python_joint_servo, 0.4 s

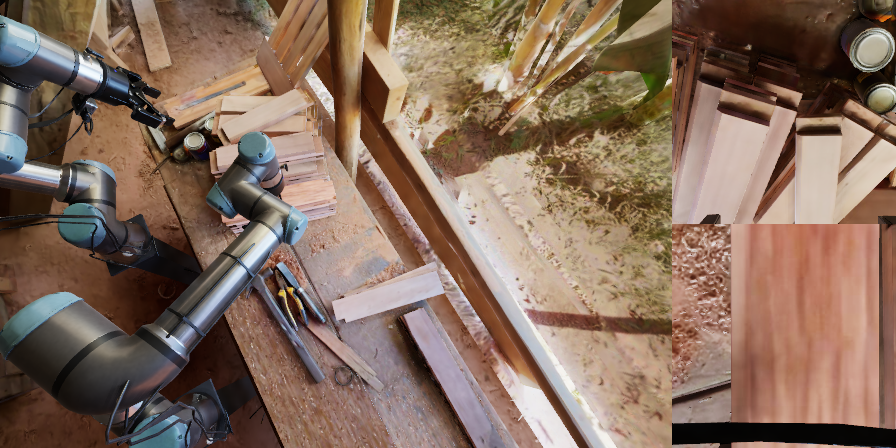R joints 118 -64 83 -108 -90 46, 515 119 150, -1 0 -100, 30 95 0, 72. L joints 73 -126 113 -103 -82 -16, 375 367 402, 46 1 -89, 0 100 0, 88. Camera 481 -303 1100, 15 27 -95, 87 -50 0
right.servo_j([2.065, -1.118, 1.443, -1.890, -1.574, 0.797])
right.gripper.move(0.072)
left.servo_j([1.268, -2.198, 1.970, -1.803, -1.426, -0.273])
left.gripper.move(0.088)

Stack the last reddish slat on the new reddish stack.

right.servo_j([2.067, -1.109, 1.452, -1.908, -1.574, 0.800])
right.gripper.move(0.087)
